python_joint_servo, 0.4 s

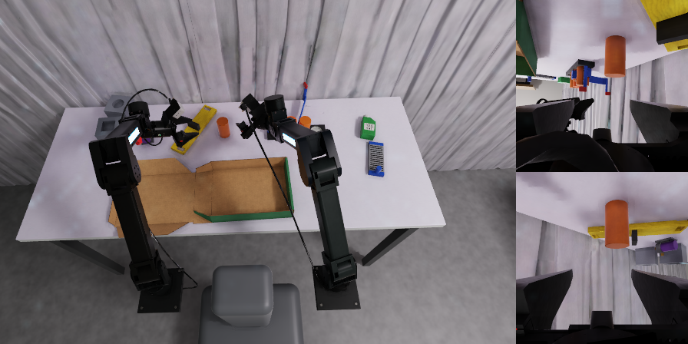R joints 16 138 97 6 -28 -18, 570 11 138, 56 67 -50, -77 64 0, 70. L joints 10 137 101 -28 60 59, 532 201 142, 38 -82 -42, 90 44 -3, 70. Camera -159 -43 1004, 50 1 -87, -1 -100 -2
right.servo_j([0.284, 2.415, 1.695, 0.108, -0.493, -0.310])
right.gripper.move(0.070)
left.servo_j([0.182, 2.389, 1.756, -0.490, 1.050, 1.028])
left.gripper.move(0.070)

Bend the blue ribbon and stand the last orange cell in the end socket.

right.servo_j([0.339, 2.482, 1.716, 0.171, -0.419, -0.257])
right.gripper.move(0.069)
left.servo_j([0.237, 2.410, 1.827, -0.617, 1.077, 1.160])
